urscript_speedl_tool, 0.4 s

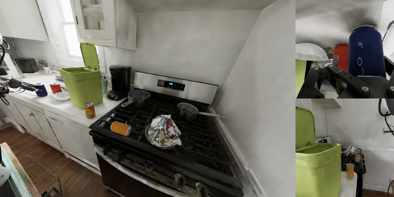R -919 377 737, 51 60 62, -78 3 62, 88. Camera 438, 5 44 90, 99 -10 0

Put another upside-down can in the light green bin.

speedl(in_tool([0.000, -0.002, 0.001, 0.00, 0.00, 0.01]), a=5)
rq_move(116)
